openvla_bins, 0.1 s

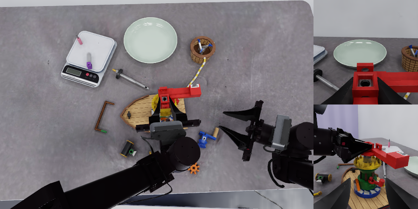R 188 45 611, -94 -33 11, 34 -89 30, 41. L 23 -9 631, -10 -87 48, 100 -9 4, 25. Camera 748, 0 -32 -95

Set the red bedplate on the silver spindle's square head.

128 128 128 128 128 128 115 128 129 131 128 128 128 0
